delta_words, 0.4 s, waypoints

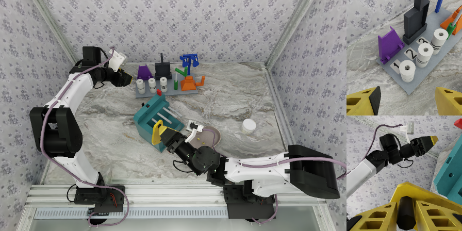R -39 593 291, -69 -8 72, 26 90 36, 17. L -225 652 598, 49 65 59, 77 1 -64, 53. Camera 855, -1 86 50, 100 1 0

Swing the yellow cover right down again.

R right 37 down 17 away 46 tipnear 12 cw 1 tipleft 9 close 5 L open 1
